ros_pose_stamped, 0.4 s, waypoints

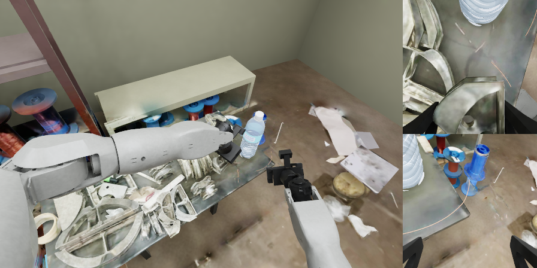R 593 -292 68, 79 -10 -60, 2 -98 19, 89. L 624 -64 122, 26 -24 -93, -68 -73 0, 59. Base. Camera 156 60 794, 65 -2 -76, -1 -100 2
right_pose: {position: {x: 0.5932, y: -0.2919, z: 0.0676}, orientation: {x: 0.894, y: 0.051, z: 0.439, w: 0.079}}
right_gripper: {position: 0.0894}
left_pose: {position: {x: 0.6235, y: -0.0637, z: 0.1223}, orientation: {x: 0.915, y: -0.361, z: 0.168, w: 0.065}}
left_gripper: {position: 0.0593}
base: {forward: 0.0000, left: 0.0000, turn_left: 0.000}

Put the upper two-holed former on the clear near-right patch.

right_pose: {position: {x: 0.5932, y: -0.2918, z: 0.0679}, orientation: {x: 0.894, y: 0.051, z: 0.437, w: 0.078}}
right_gripper: {position: 0.0892}
left_pose: {position: {x: 0.6118, y: -0.0849, z: 0.0908}, orientation: {x: 0.906, y: -0.381, z: 0.167, w: 0.074}}
left_gripper: {position: 0.0179}
base: {forward: -0.0001, left: 0.0001, turn_left: 0.000}
